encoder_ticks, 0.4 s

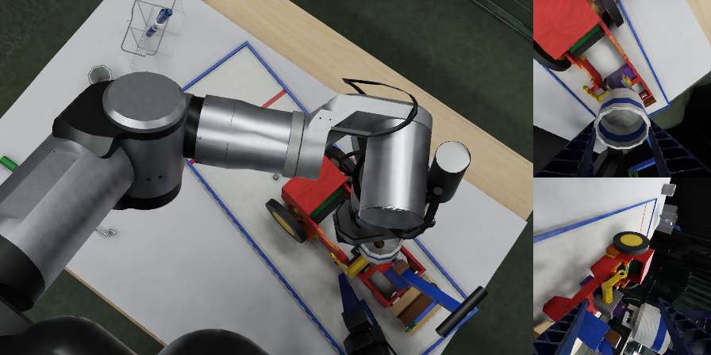R joints -22 -52 76 -98 95 19 -66, 299 -42 109, 50 73 -46, 2 52 85, 89. L joints -71 21 -61 -72 68 82 -17, 377 -28 168, -1 -11 -99, 71 -70 7, 60. Camera 146 -2 1197, 19 14 -97, 59 -81 0
1796,1461,2912,928,3125,2264,1300,89,1240,2290,1358,1228,2822,2982,1851,60

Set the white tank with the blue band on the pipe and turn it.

1796,1461,2912,928,3125,2264,1300,90,1197,2228,1326,1291,2799,3015,1828,19
